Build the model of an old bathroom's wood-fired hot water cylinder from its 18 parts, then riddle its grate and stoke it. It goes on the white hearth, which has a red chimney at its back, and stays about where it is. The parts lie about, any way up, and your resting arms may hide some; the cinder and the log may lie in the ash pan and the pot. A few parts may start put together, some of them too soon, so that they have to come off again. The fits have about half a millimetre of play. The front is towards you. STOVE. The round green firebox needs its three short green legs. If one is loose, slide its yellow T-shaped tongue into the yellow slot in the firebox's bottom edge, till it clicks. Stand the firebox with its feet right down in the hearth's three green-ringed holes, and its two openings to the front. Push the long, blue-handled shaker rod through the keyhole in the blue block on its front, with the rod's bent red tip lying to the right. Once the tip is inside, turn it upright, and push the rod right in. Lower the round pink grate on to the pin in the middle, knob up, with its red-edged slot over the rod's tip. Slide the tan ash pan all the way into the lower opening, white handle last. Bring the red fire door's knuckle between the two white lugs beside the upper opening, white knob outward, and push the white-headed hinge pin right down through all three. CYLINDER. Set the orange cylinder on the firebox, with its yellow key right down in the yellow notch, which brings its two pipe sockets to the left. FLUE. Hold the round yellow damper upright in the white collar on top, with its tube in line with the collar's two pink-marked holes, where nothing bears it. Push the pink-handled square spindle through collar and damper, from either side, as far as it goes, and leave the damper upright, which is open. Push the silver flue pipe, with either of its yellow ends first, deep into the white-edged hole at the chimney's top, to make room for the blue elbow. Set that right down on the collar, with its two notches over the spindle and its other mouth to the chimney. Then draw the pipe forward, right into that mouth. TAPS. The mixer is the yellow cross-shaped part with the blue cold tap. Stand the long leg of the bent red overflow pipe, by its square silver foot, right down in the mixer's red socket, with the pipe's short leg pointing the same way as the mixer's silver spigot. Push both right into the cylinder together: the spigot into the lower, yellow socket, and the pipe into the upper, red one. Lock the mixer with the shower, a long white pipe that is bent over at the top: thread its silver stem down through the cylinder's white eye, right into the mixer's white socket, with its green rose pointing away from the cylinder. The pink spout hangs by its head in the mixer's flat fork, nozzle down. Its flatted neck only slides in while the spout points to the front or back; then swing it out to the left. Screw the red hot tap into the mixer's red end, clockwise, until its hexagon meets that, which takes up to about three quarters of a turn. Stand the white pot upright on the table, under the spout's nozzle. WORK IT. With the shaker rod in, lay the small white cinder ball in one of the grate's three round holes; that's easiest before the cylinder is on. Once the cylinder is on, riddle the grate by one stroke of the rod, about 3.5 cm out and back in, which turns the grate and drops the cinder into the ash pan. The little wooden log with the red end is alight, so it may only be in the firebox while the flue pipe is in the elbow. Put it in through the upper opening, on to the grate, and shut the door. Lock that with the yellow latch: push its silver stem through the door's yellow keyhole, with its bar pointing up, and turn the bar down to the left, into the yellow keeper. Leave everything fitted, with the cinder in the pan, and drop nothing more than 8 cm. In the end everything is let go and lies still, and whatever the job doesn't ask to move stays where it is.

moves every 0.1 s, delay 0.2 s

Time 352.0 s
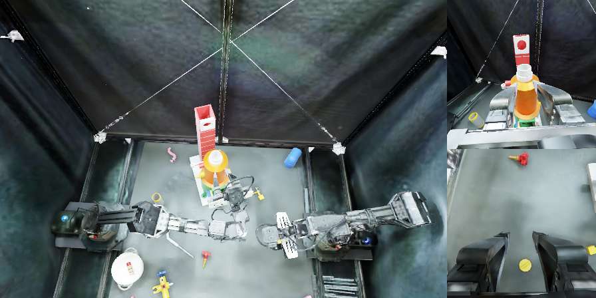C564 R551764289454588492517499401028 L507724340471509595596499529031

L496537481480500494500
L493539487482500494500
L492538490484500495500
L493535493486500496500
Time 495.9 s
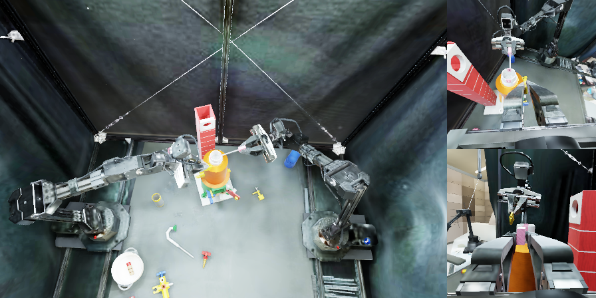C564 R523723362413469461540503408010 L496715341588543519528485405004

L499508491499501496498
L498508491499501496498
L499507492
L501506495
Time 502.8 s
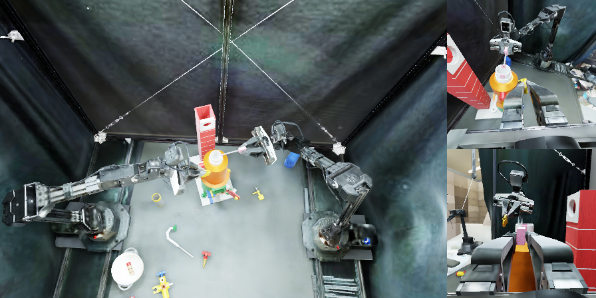C564 R523723362411468466535502406010 L494717337592535518526481405004

R498498499500499501500 L502504500
R498500499 L502504499
R498501499 L502504499
R498502499 L501504500
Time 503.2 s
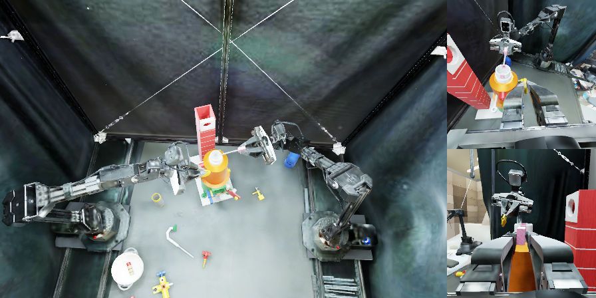C564 R522723362411469467534502406010 L494717337592535518526481405004

R497501500 L502504500
R497501500501499501500 L502504499
R498500500 L502504499
R499500500 L501504500
L502504500
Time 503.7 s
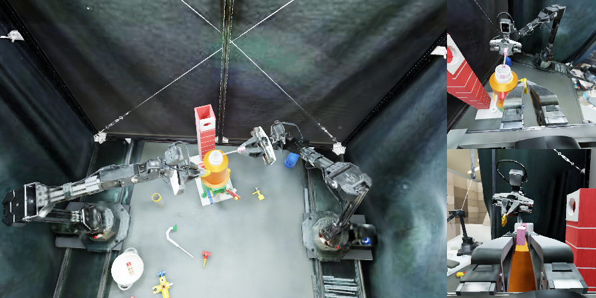C564 R522724362411468467535501406010 L494717337592535518526481405004

L502504500
L501504500
L502504499
L501504500
L502504500
L501504500
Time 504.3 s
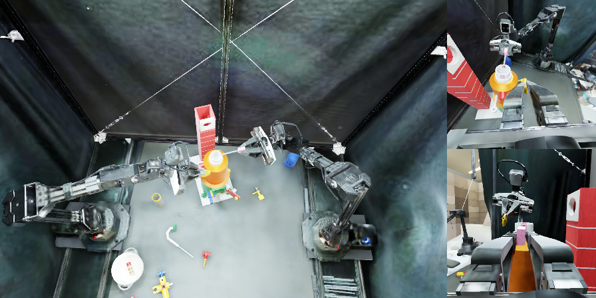C564 R522724362412468466535502406010 L494717337592535518526481405004

L501504500
L501504500
L501504500
L502504500
L502504499
L502504500
L502503499
L502504500
L505496510501499507498
L508489521501499514498
L511484528502499517498
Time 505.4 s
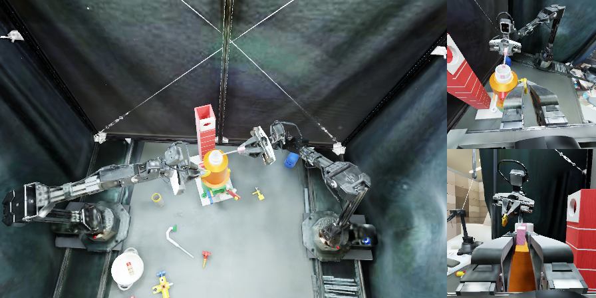C564 R522724362412468466535502407010 L495717337591536518526482405004

L511486531502499518498
L512490528502500518498
L513492528502500518498
L509494520502500511498
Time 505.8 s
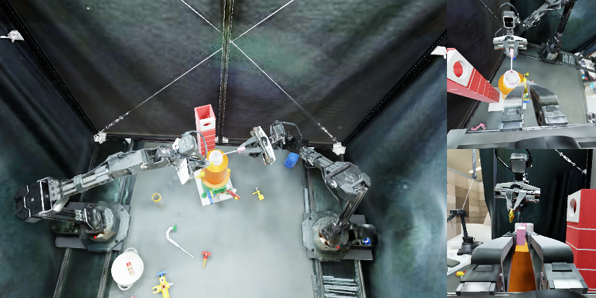C564 R522724362412468466535502407010 L499714344582553519528490405003

L508496517501500509498
L509496517501500509498
L508497516501500509498
L505501513501500507498
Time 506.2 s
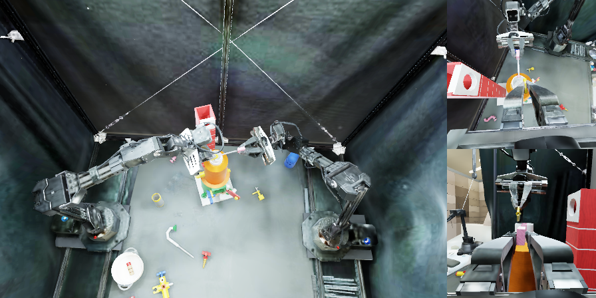C564 R522724362412468466535502407009 L503713350573565519529496404003

L503504509501500504498
L502502507
L500502505
L499503503
